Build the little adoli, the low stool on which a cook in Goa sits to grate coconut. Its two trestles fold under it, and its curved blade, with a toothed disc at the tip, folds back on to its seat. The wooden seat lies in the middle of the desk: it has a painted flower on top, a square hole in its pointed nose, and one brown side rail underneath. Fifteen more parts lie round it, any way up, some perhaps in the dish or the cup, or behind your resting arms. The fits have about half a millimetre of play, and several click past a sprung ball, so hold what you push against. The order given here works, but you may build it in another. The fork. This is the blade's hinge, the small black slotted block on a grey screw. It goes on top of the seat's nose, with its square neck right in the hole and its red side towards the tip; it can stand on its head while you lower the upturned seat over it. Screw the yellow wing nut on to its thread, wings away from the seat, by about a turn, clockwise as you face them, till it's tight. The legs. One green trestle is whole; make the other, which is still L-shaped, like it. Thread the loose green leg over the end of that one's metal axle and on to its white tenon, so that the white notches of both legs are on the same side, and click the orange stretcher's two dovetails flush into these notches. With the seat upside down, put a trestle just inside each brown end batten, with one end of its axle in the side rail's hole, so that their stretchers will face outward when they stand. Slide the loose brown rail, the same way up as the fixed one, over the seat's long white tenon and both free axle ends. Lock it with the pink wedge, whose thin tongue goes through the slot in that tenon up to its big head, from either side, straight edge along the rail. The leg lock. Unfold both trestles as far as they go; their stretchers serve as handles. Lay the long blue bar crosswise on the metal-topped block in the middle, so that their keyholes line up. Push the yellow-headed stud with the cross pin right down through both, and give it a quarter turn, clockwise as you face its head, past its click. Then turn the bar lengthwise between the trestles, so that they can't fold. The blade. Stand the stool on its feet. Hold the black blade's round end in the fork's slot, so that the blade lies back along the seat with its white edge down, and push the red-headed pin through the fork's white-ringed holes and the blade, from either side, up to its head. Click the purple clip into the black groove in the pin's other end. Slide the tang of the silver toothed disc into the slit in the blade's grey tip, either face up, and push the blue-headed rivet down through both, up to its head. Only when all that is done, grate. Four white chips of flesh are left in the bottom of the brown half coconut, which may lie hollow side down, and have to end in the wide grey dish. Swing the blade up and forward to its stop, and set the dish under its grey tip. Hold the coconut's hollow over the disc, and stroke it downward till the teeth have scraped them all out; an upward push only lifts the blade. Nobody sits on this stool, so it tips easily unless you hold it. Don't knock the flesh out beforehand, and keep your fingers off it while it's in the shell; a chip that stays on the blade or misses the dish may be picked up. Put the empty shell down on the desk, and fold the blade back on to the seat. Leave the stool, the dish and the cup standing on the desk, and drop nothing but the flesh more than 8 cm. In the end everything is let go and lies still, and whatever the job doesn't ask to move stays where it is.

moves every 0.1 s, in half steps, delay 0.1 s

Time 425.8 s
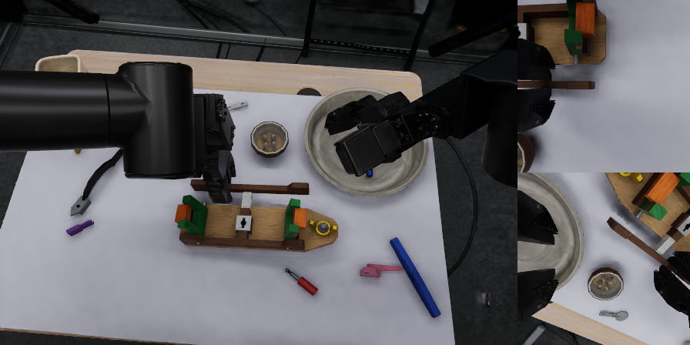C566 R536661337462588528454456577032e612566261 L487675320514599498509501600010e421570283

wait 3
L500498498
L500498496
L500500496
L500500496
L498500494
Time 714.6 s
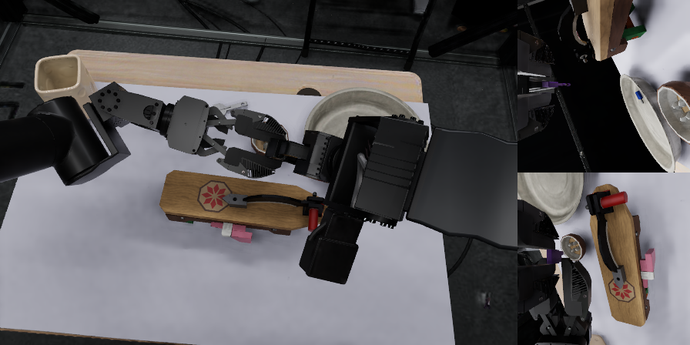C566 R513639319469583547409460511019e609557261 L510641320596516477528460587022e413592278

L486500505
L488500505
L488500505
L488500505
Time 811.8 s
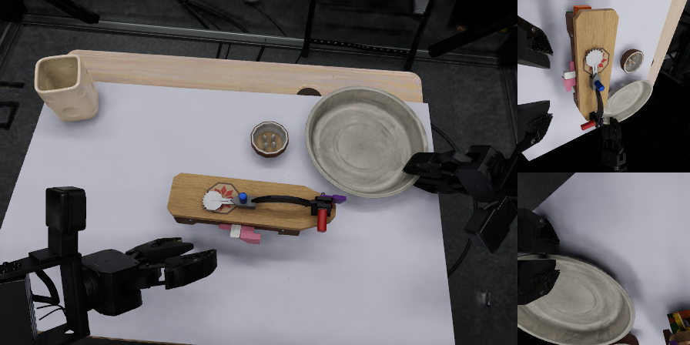C566 R573679330450579536435439545007e627605232 L481651286568559542573442464043e379606201

hold
R498450500
R500404500
R512396495502488500494
R525418479502478498494
R544456468500470494494
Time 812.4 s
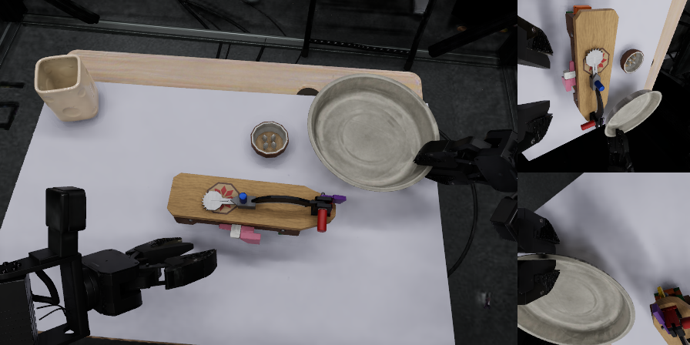C566 R574663327448579532433439542007e628601232 L481651286568559542573442464043e379606201

R552478465500464494494
R554496461498464494494
R554498461498464494494
R548518464498466496494
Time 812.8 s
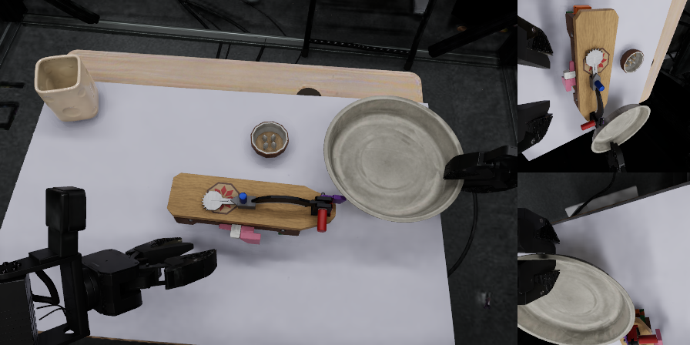C566 R584660318445582516421443522007e627598238 L481651286568559542573442464043e379606201

R542534466500470496494
R525522477498482496494
R509534482500490498494e506484498
R501554486
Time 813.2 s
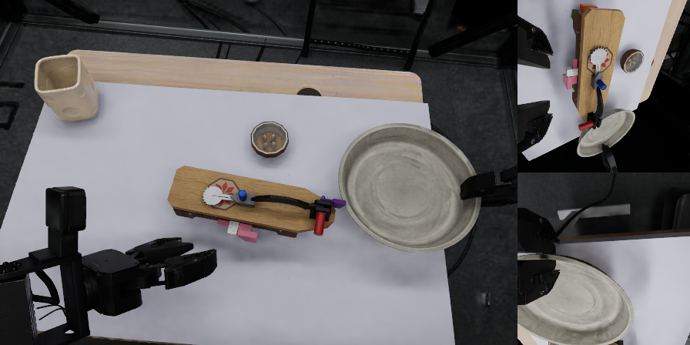C566 R591666313445583508418444508007e625594243 L481651286568559542573442464043e379606201

R501564480
R498540470
R496518466
R496510468
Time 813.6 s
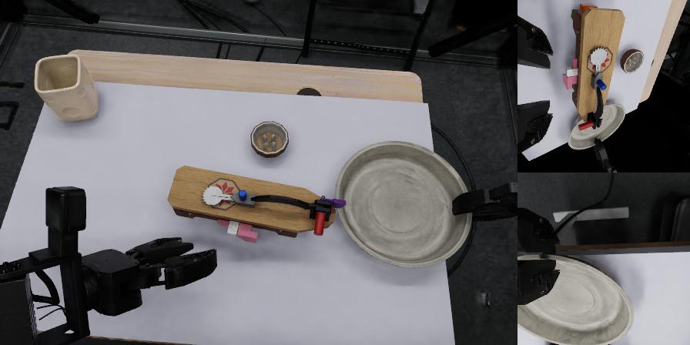C566 R591675308445583507417445508007e627595240 L481651286568559542573442464043e379606201

R495508474e513484479
R497506478e511482485
R499506480
R497504484
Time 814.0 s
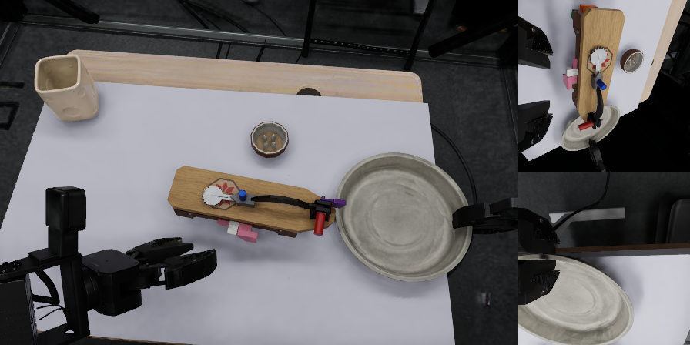C566 R590676304445583507417445508007e630593234 L481651286568559542573442464043e379606201

R497504484
R497506484
R497506484
R499504490
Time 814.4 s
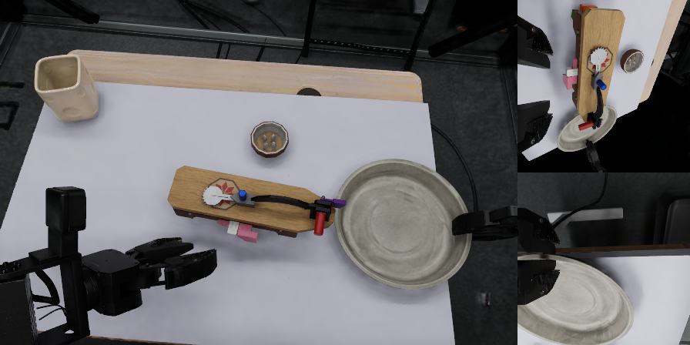C566 R590677300445583507417445508007e631592232 L481651286568559542573442464043e379606201

hold
hold
hold
R495502490
R489504481498498500494
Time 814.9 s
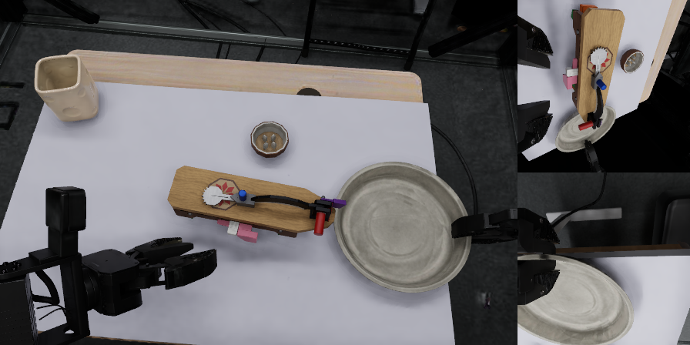C566 R590677300445583507417445508007e631592231 L481651286568559542573442464043e379606201

R485506475
R483506475
R479506483
R472504491500498502494
